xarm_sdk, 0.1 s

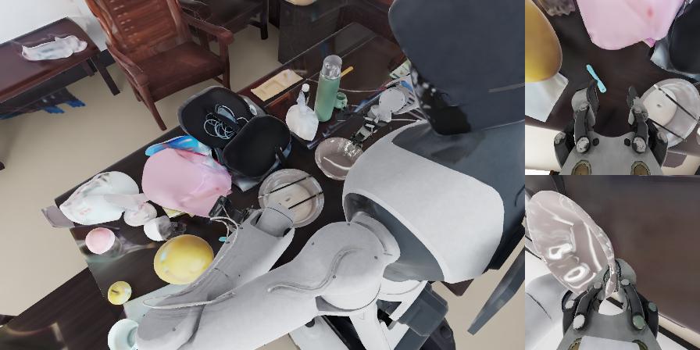R 276 -268 84, 11 44 -89, 16 -89 -42, 6. L 308 255 129, 55 6 -83, 34 -93 16, 49. Camera 15 410 982, 38 -33 -87, -65 -76 0
right.set_servo_cartesian([275.7, -268.1, 83.9, -154.7, -9.8, 5.4])
right.set_gripper_position(43)
left.set_servo_cartesian([308.0, 254.7, 129.4, 169.3, -32.3, 26.1])
left.set_gripper_position(346)

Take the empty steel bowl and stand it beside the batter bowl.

right.set_servo_cartesian([269.9, -273.0, 64.4, -154.7, -9.8, 5.3])
right.set_gripper_position(0)
left.set_servo_cartesian([300.3, 265.8, 116.5, 174.8, -37.0, 29.0])
left.set_gripper_position(349)
